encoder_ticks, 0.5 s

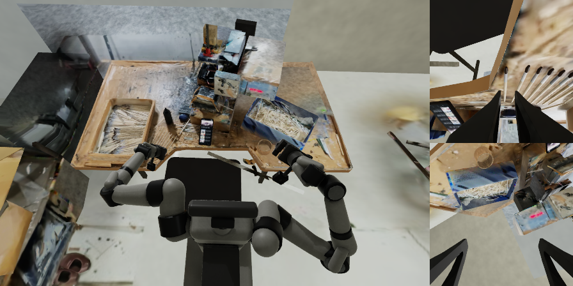R joints 45 70 125 -141 29 -40 -89, 275 -254 436, 76 1 -65, 32 86 39, 89. L joints -27 65 -41 -92 -125 -32 11, 476 335 36, 48 -20 -85, 39 92 0, 18. Camera -154 13 1192, 52 2 -86, 2 -100 -1
2558,2849,3475,443,2380,1598,1039,89,1741,2789,1584,998,622,1683,2169,18

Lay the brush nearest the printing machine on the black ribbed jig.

2558,2849,3475,443,2380,1598,1039,89,1724,2775,1558,1022,623,1698,2166,18
